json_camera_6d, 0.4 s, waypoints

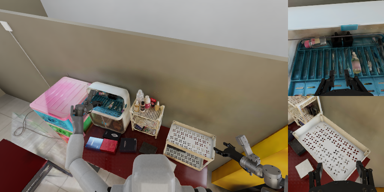R 469 310 803, -33 -16 93, 92 -28 28, 72. L -385 53 1152, 26 -20 94, 95 24 -21, 23. Camera 1273, 1 -68 -73
{"right": {"position": [0.469, 0.310, 0.803], "rotation": [-0.222, -0.946, -0.236, 0.918, -0.284, 0.276], "gripper": 0.072}, "left": {"position": [-0.385, 0.053, 1.152], "rotation": [0.188, -0.948, -0.255, 0.946, 0.245, -0.213], "gripper": 0.023}}

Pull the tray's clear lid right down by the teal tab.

{"right": {"position": [0.469, 0.310, 0.803], "rotation": [-0.222, -0.946, -0.236, 0.918, -0.284, 0.276], "gripper": 0.072}, "left": {"position": [-0.357, -0.028, 1.068], "rotation": [0.177, -0.935, -0.306, 0.945, 0.248, -0.211], "gripper": 0.038}}
